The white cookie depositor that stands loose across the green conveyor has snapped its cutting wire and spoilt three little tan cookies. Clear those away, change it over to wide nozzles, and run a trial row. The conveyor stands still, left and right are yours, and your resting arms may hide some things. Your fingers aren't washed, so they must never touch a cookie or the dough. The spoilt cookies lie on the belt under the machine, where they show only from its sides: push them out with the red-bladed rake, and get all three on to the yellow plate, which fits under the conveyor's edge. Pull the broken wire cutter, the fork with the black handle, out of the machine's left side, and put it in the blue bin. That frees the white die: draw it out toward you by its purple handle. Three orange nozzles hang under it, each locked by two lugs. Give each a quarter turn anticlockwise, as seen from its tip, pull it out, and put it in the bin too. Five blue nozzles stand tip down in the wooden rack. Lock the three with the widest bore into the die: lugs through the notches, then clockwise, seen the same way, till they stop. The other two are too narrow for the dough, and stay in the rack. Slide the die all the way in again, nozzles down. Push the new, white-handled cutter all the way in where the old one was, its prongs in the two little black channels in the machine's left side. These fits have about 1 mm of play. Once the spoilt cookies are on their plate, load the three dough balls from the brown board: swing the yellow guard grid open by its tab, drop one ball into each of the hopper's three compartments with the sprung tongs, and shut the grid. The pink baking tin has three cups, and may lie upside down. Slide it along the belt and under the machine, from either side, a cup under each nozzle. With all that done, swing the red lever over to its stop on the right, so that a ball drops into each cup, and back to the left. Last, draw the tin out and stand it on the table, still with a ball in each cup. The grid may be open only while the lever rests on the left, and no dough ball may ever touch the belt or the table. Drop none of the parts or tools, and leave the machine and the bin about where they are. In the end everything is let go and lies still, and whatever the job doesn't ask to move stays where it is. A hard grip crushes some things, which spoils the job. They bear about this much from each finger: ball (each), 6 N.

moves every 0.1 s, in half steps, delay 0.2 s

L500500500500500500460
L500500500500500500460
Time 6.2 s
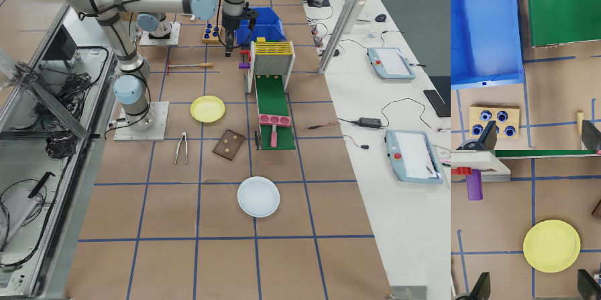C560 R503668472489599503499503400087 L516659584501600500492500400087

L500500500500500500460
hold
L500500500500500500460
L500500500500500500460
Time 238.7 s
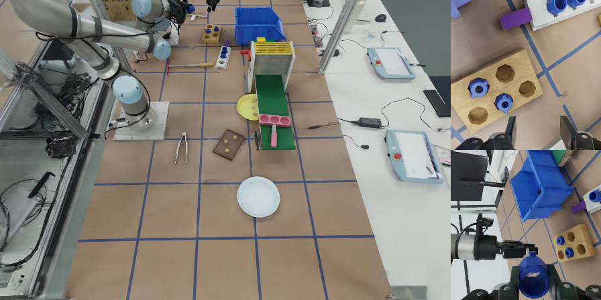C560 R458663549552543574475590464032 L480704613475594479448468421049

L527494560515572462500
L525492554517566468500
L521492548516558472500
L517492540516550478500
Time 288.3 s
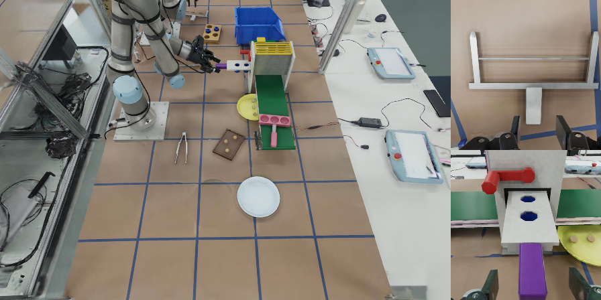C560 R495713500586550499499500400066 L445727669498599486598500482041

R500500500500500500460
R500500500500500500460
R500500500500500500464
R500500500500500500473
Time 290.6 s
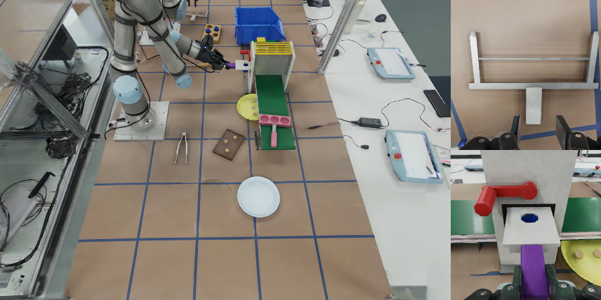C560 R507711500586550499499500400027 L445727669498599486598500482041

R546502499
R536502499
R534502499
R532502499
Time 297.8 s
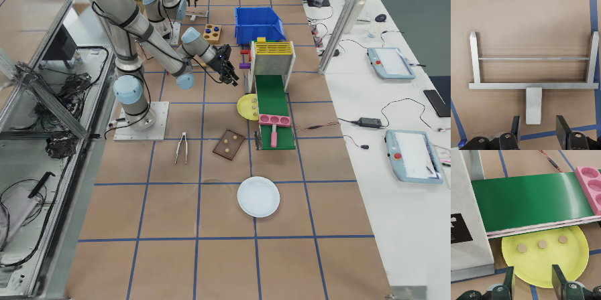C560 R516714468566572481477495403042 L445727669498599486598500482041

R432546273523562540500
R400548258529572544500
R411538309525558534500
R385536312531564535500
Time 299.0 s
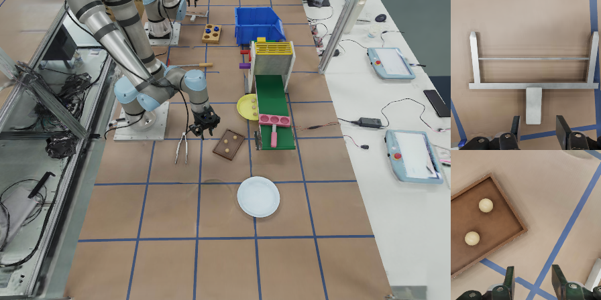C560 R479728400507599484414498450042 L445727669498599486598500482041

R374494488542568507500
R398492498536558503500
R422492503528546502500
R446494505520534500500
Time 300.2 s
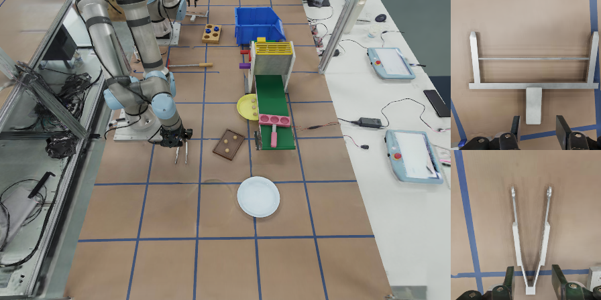C560 R448727394500599517400500502042 L445727669498599486598500482041

hold
L500512500
L500540500
L500578498
L498608492
L496620486
L494604482
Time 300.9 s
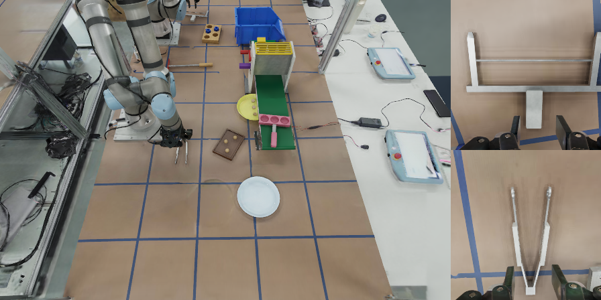C560 R448727394500598517400500502042 L445731670498599486598500482041

L496574484
L496544488
L498524492
L500512496
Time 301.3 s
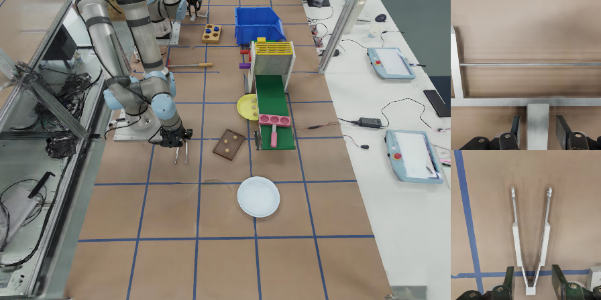C560 R448727394500599517400500502042 L444744668498599486598500482041

L500506498
hold
hold
hold
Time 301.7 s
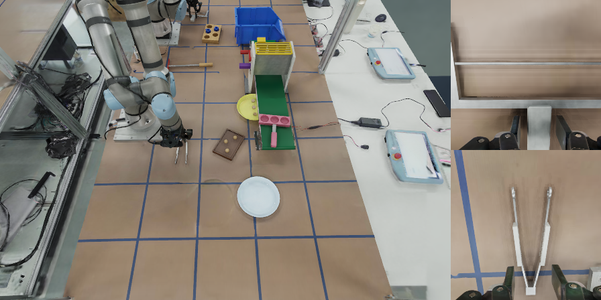C560 R448727394500599517400500502042 L444746668498599486598500482041

hold
hold
L500498500500502500460
L500498500500502500460
L500498500500502500460
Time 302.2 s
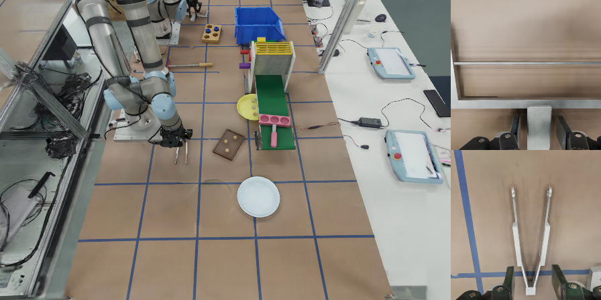C560 R448727394500599517400500502042 L444746667498599486598500482041

hold
L500498502502500500467
L500498502502500500476
L500492502502500500476
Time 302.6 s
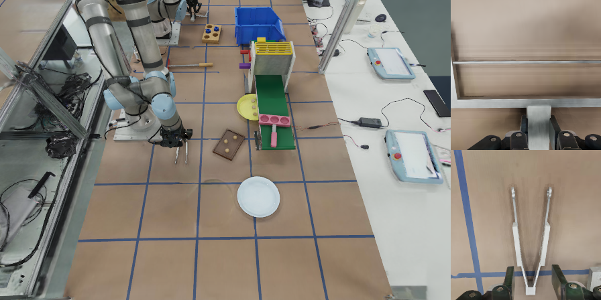C560 R448727394500599517400500502042 L444746667498599486598500481024

L500484500500500500476
L500478500
L500472500
L500470500
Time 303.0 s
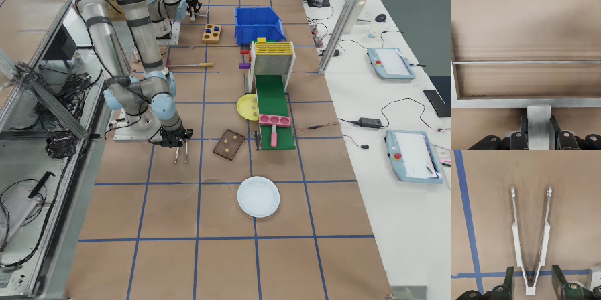C560 R448727394500599517400500502042 L444745667498599487598500481024

L500470500
L500476500
L500484500
L500492500
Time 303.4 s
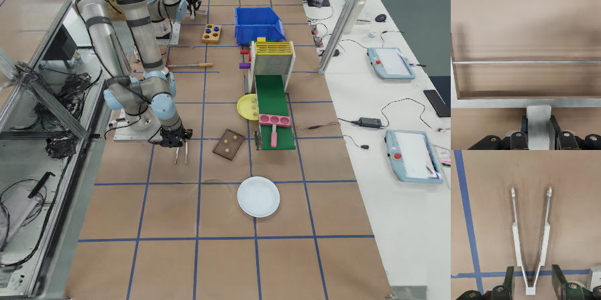C560 R448727394500599517400500502042 L444741667498599486598500481024

L500496500
hold
hold
hold
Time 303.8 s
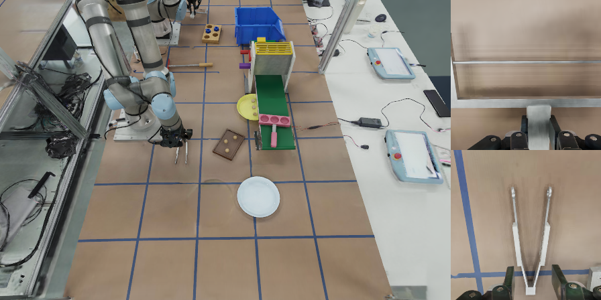C560 R448727394500599517400500502042 L444740667498599486598500481024

hold
L502500498500504500490
L512498492502514500490
L524494482502532500490
L541490467502554500490
L557484453504578498490
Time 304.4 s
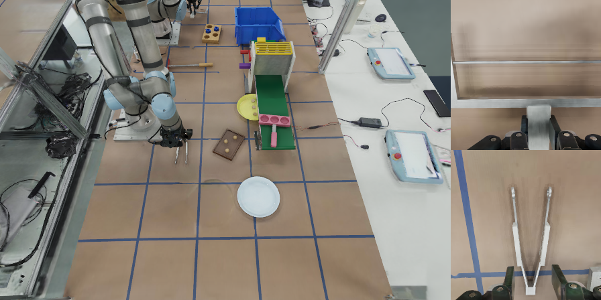C560 R448727394500599517400500502042 L445740667497599486598500479024

L571480437504600498490
L583476419504620498490
L592472400504636498490
L598468382504650500490
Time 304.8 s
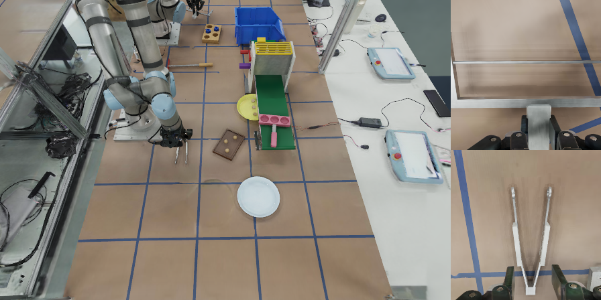C560 R448727394500599517400500502042 L451738662495599489588499452024

L600464364502662500490
L595462346502668500490
L589460330502672500490
L577460319502674502490
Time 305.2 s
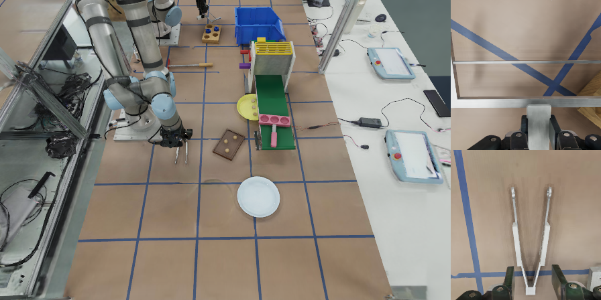C560 R448727394500599517400500502042 L461735651491599494552500415024

L565460313504672502490
L551460309504666502490
L537462313504656502490
L523464322504644502490
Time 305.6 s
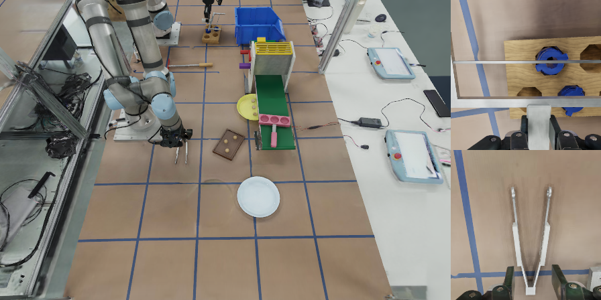C560 R448727394500599517400500502042 L472730631490599503483501402024

L511468336504630502490
L502472356504612502490
L496476382504590502490
L495482414504566502490
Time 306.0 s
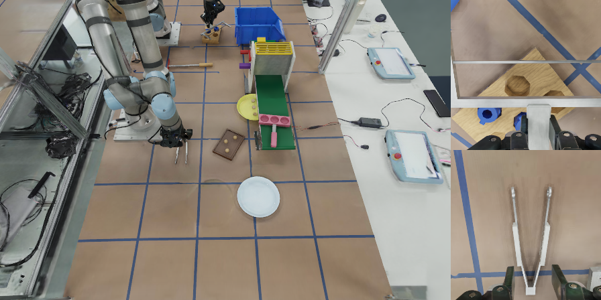C560 R448727394500599517400500502042 L477725606494599511423502436024

L495490446502542502490
L497494470502524502490
L498498484500512502490
L498500492500506500490
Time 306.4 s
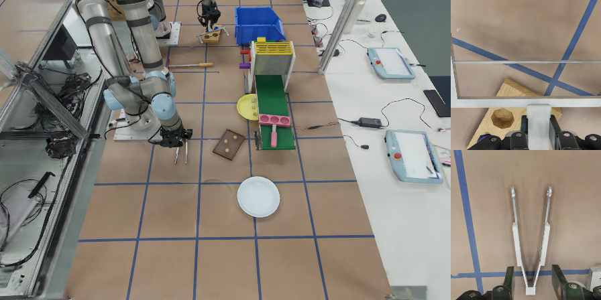C560 R448727394500599517400500502042 L476722595497599513407502463024

hold
hold
L504510490500510500490
L513534464500532502490
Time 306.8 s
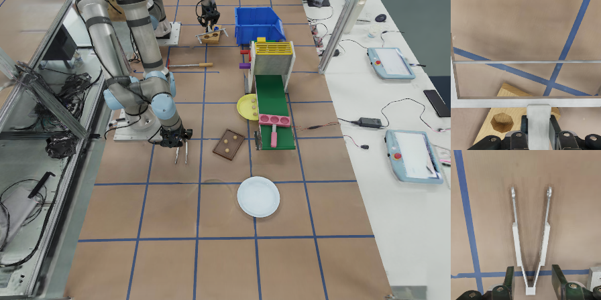C560 R448727394500599517400500502042 L476722594497599514406502467024

L523566426500560502490
L526602388500590504490
L522624364502608504490
L510630358502610502490
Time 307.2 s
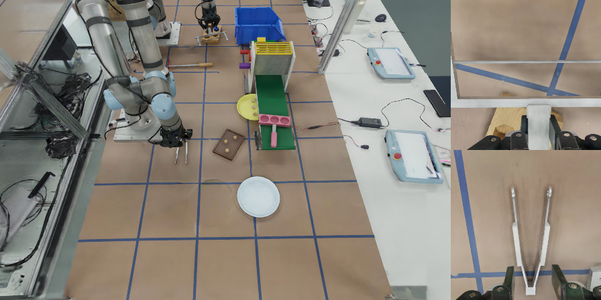C560 R448727394500599517400500502042 L478726589498599514402501478024

L502612380502594502490
L497578416502566502490
L493550450500540502490
L496526474500520500490
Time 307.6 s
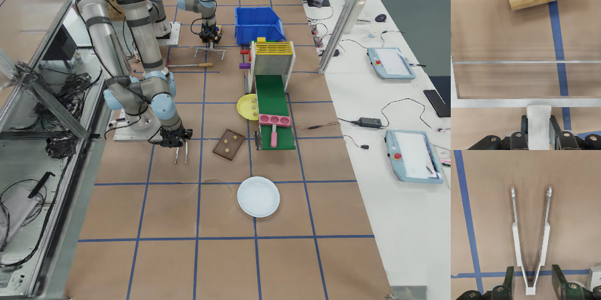C560 R448727394500599517400500502042 L480740573503599514402500521024

L498512488500510500490
L498506494
L500504498
hold
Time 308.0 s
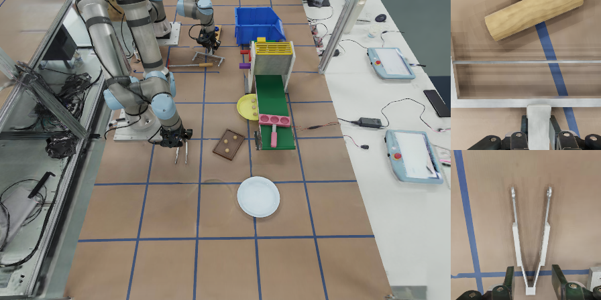C560 R448727394500599517400500502042 L479744569505599514406500533024

hold
hold
hold
hold
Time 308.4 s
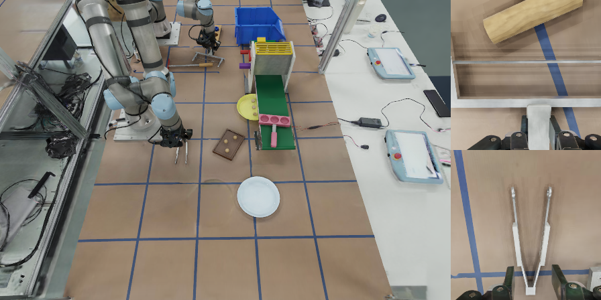C560 R448727394500599517400500502042 L479745568505599514406500535024

R500500500500500500520 L500498502500498500518
R500500500500500500520 L500498502500498500518
R500500500500500500520 L500498502500498500518
R500500500500500500520 L500498500500500500518
R500500500500500500508 L500498500486500504517
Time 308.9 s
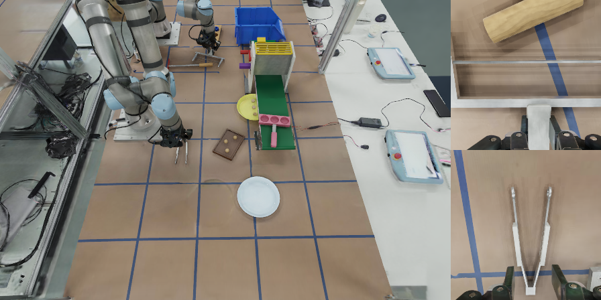C560 R448727394500599517400500502047 L479745569504599514406500534024

L500500500472500510500
L500500500458500515500
L500500500448502519500
L500500498444502519500
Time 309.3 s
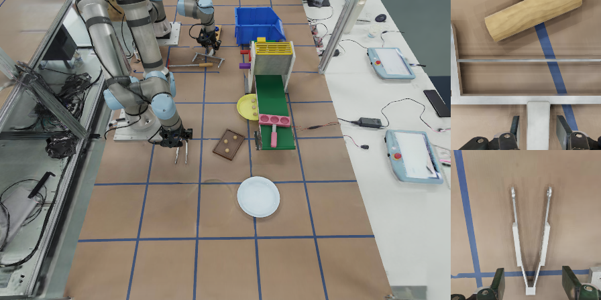C560 R448727394500599517400500502062 L479745569503600509406499534042

L502500498442502521500
L502498498440500519500
L502498500440500521500
L502496500440500519500
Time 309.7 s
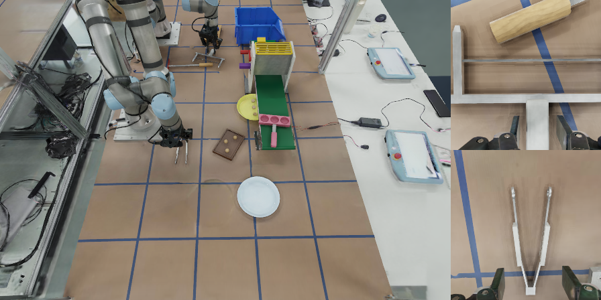C560 R448727394500599517400500502062 L479745569494599487406499534042

L502496500440500521500
L502498500440500521500
L502498500440500521500
L504496500440500519500
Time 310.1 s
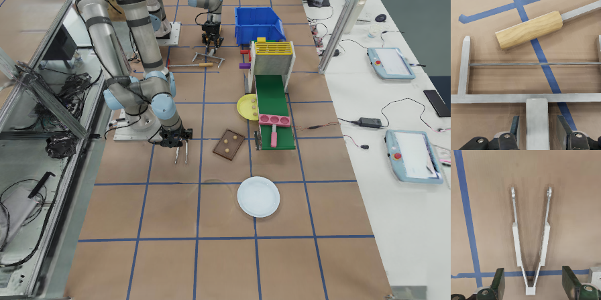C560 R448727394500599517400500502062 L479745569487593466406499535042

L504496500440500519500
L504496500454500515500
L504498500468500511500
L504498500482500506500
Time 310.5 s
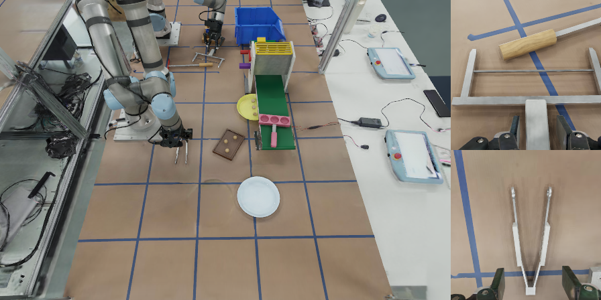C560 R448727394500599517400500502062 L479744569478580444406499535042

L502500500490500502500
hold
hold
hold
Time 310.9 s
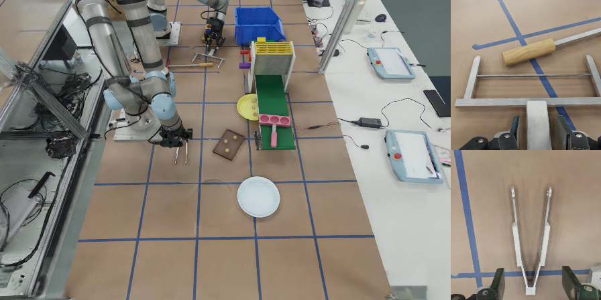C560 R448727394500599517400500502062 L479744569475571434406500535042

hold
hold
hold
hold
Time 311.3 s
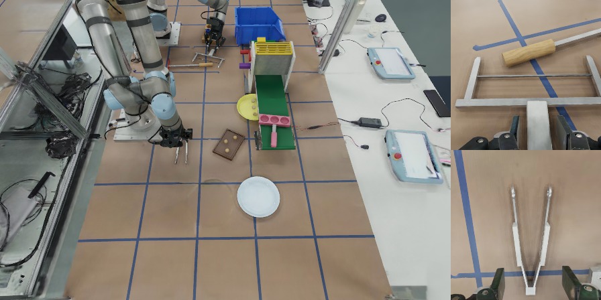C560 R448727394500599517400500502062 L479744569475570433406500535042

L500500500502500500460
L500500500502500500460
L500500500500500500460
hold
L500498500500500500467
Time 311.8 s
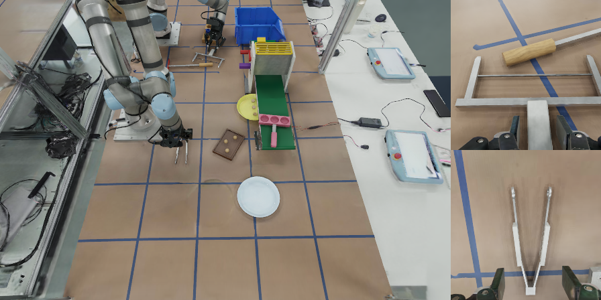C560 R448727394500599517400500502062 L479744569475571434406500535037

L500498500500500500476
L500490500500500500476
L500484500500500500476
L500476500
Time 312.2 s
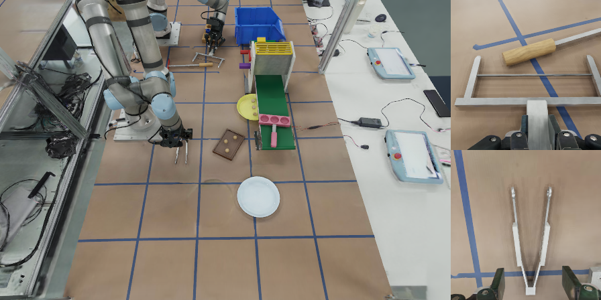C560 R448727394500599517400500502062 L479744569475571434406500535024

L500472500
L500470500
L500468500
L500476500
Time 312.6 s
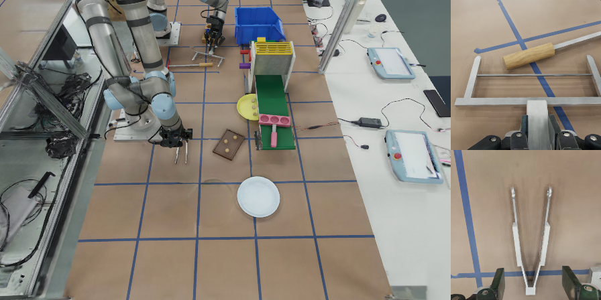C560 R448727394500599517400500502062 L479742569475571434406500535024

L500482500
L500490500
L500494500
hold
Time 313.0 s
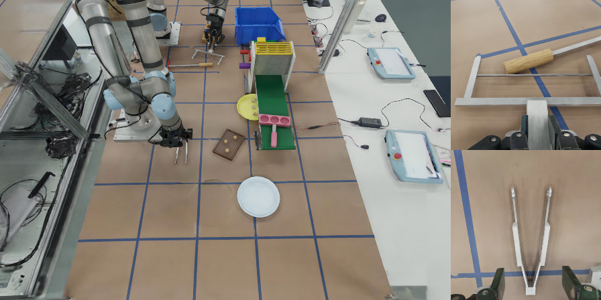C560 R448727394500599517400500502062 L479738569475571434406500535024

hold
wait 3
L532490493502500498490
L600460472508498490490
L661426443510498484490
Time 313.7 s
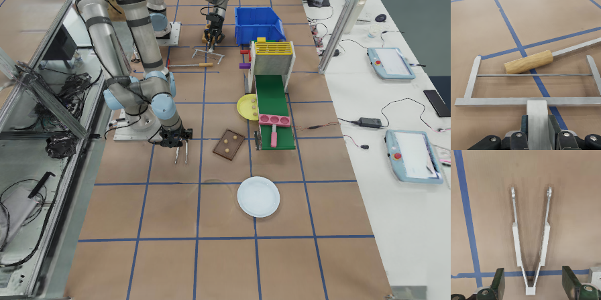C560 R448727394500599517400500502062 L479738569475571434406500535024

L675414431510496482490
L639428440508498486490
L591450456504498490490
L550472473502498494490
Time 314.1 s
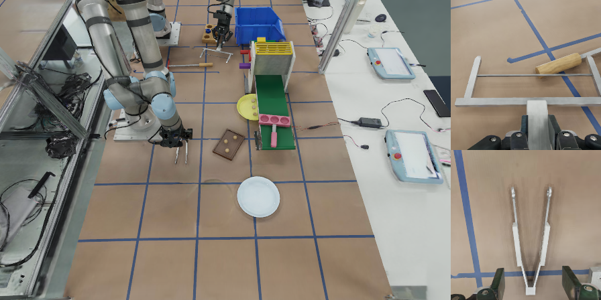C560 R448727394500599517400500502062 L495731564480574436406504534024

L524488486
L512496492
L506500496
hold
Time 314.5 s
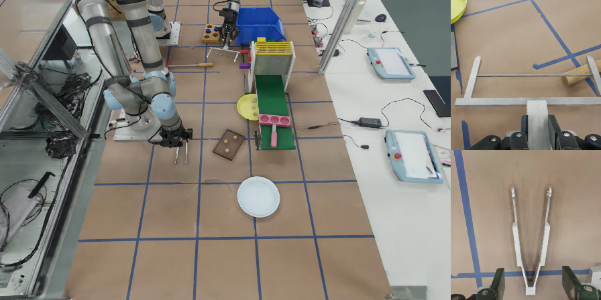C560 R448727394500599517400500502062 L503726560483576437406506534024

hold
hold
L514498498500498502490
L560488491500490502490
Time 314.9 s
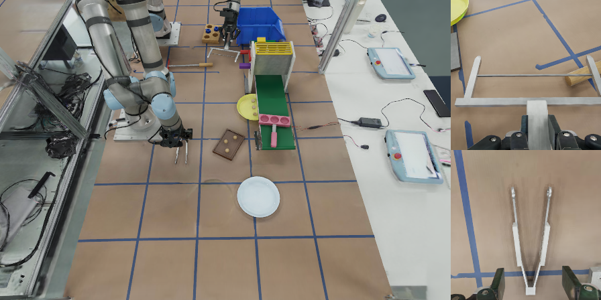C560 R448727394500599517400500502062 L504726560483576437406507533024

L624476478498480504490
L689464461496468506490
L743454442494460508490
L701462449494468508490
L711460438492466508490
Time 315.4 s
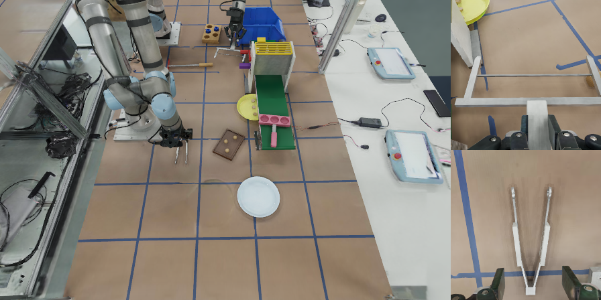C560 R448727394500599517400500502062 L516724557487575436404506526024

L703462433490466510490
L695464431490468510490
L659470439490472508490
L609480458492482506490
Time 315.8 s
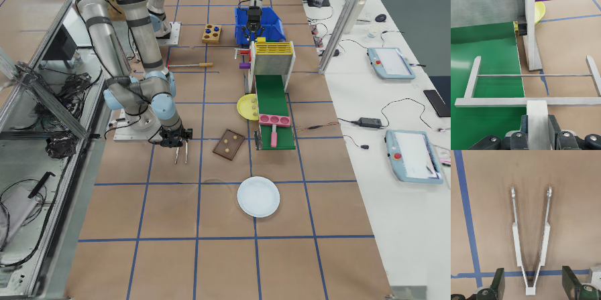C560 R448727394500599517400500502062 L540720551493573432401503513024

L564488473496488504490
L534494487498494502490
L516498494
L506498498
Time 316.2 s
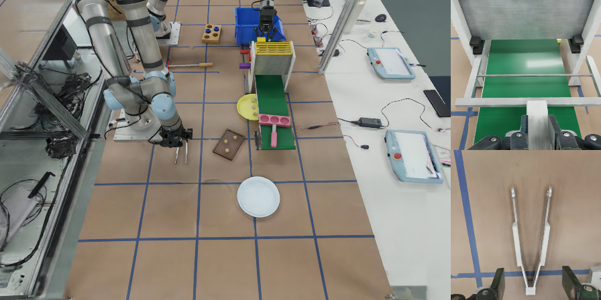C560 R448727394500599517400500502062 L558716545498571429400500503024

hold
hold
hold
hold
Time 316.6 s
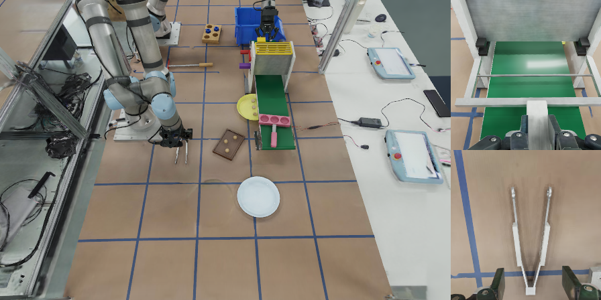C560 R448727394500599517400500502062 L560716544499570429400500501024

L502502498
L502502494
L504502494
L502502492
L502502492
L500502490
L500502490
L500502490
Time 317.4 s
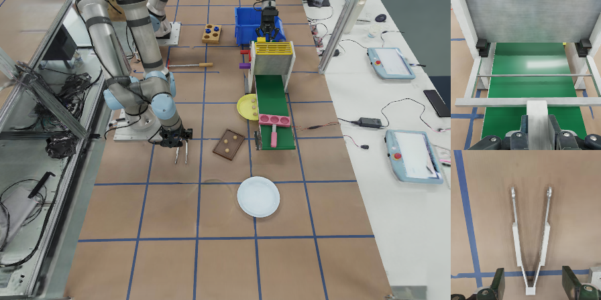C560 R448727394500599517400500502062 L560716543499570429400500501024

L500500492
L500500492
L500500492
L500500492
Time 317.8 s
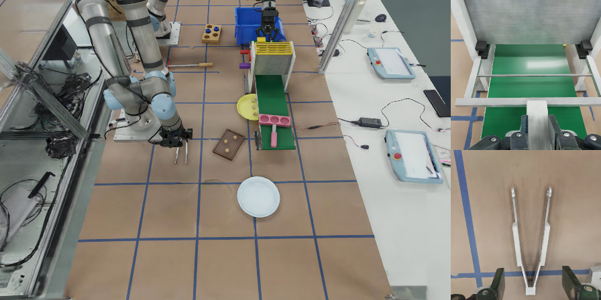C560 R448727394500599517400500502062 L560716542499570429400500501024

L500502492
L500502492
L500502492
L500502492
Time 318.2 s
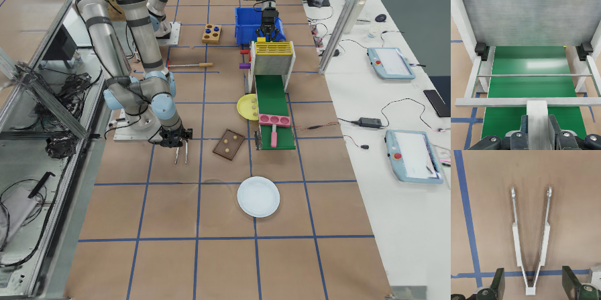C560 R448727394500599517400500502062 L560716541499570429400500501024

L500500492
L500500494
L500500496
hold
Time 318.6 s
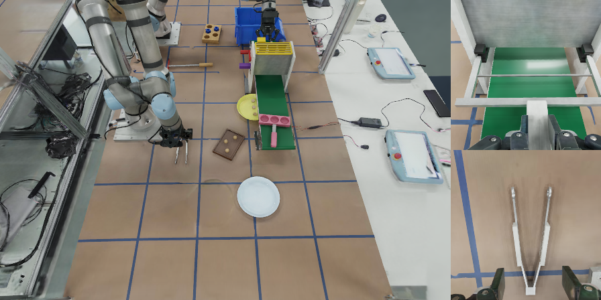C560 R448727394500599517400500502062 L560716540499570429400500501024

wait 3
L502502488
L502502476
L501500464
L499500458
L499500466
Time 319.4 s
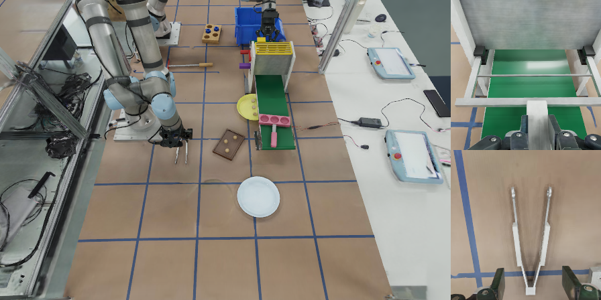C560 R448727394500599517400500502062 L560716538499570429400500501024

L499500466
L499500468498502500490
L499500470
L499500470
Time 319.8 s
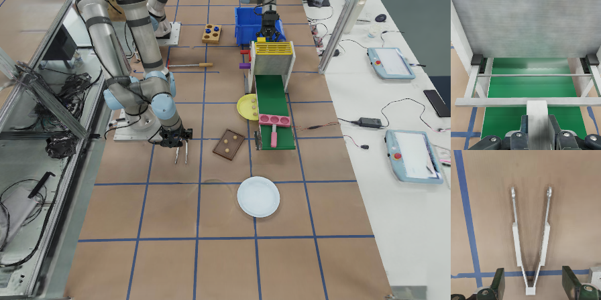C560 R448727394500599517400500502062 L560716534499570429400500501024

L500500472
L500500474
L500500476
L500500478
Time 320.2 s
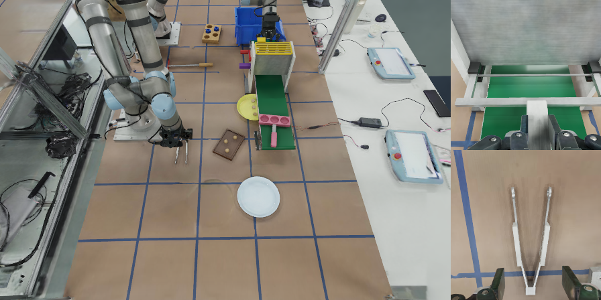C560 R448727394500599517400500502062 L560716530498570429400500502024

L500500480
L500500482
L500500482
L500500484
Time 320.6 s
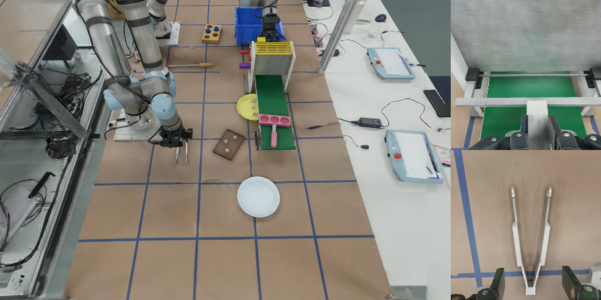C560 R448727394500599517400500502062 L560716527498570429400500502024

L500500486
L500500488
L500500490
L500500490
